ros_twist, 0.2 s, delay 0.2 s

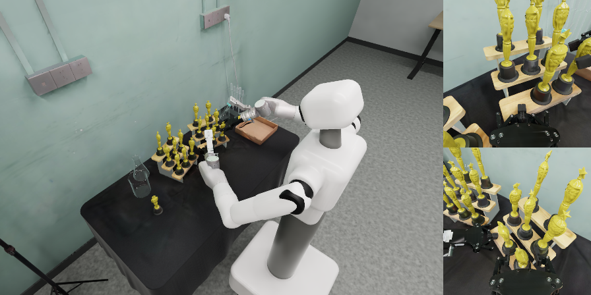R 600 -167 162, 70 49 -53, 58 -81 2, 48. L 627 -50 70, 71 -60 -37, -64 -77 0, 0. Camera -118 752 1115, 45 -57 -69, -78 -62 0

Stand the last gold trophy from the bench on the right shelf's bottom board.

right_twist: {linear: {x: -0.073, y: -0.066, z: 0.014}, angular: {x: 0.17, y: 0.08, z: -0.07}}
right_gripper: {position: 0.048}
left_twist: {linear: {x: -0.065, y: 0.064, z: 0.078}, angular: {x: 0.05, y: 0.03, z: 0.12}}
left_gripper: {position: 0.000}
